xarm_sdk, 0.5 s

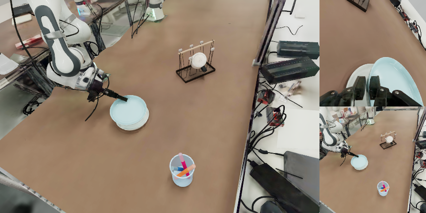R 371 -120 90, 71 34 -61, 70 -45 56, 7. Camera 889 -582 738, -36 56 -75, 89 43 -11
arm.set_servo_cartesian([371.4, -119.7, 90.0, 137.6, -33.8, 84.0])
arm.set_gripper_position(94)

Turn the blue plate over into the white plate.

arm.set_servo_cartesian([386.5, -98.6, 71.6, 143.0, -39.6, 66.6])
arm.set_gripper_position(0)
